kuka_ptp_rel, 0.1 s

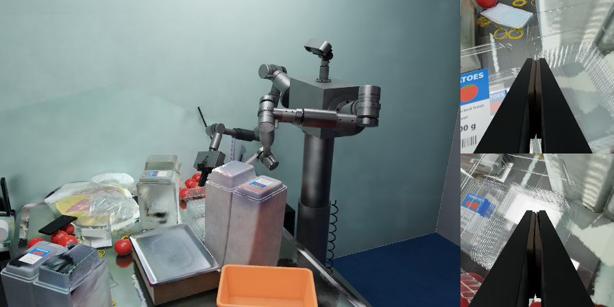R joints 107 -105 -86 -97 30 70 -8, 487 -132 155, 48 49 -72, 47 -84 -26, 0. L joints -13 97 29 -95 -37 68 -138, 478 -16 151, 77 -12 -62, -21 -98 -7, 0. Camera 976 1617 969, -32 -88 -34, -94 34 0

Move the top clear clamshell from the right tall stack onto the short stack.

R: PTP_REL {A1 0.14, A2 -0.02, A3 0.00, A4 0.09, A5 -0.06, A6 -0.01, A7 0.05}
L: PTP_REL {A1 -0.01, A2 -0.01, A3 -0.01, A4 0.01, A5 -0.01, A6 0.00, A7 0.05}
